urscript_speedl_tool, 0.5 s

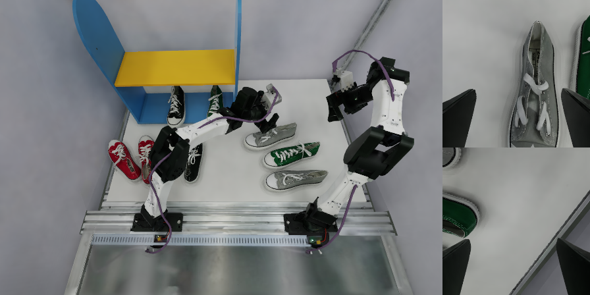R 459 672 506, -23 89 39, 87 1 50, 85. L 185 693 509, 85 39 36, 37 5 -93, 85. Camera 859, -2 88 47, 100 3 0

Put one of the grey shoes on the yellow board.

speedl(in_tool([0.000, 0.000, 0.000, 0.00, 0.00, 0.00]), a=5) # right
rq_move(0) # right
speedl(in_tool([-0.038, -0.002, 0.034, 0.00, 0.01, 0.00]), a=5) # left
rq_move(0) # left
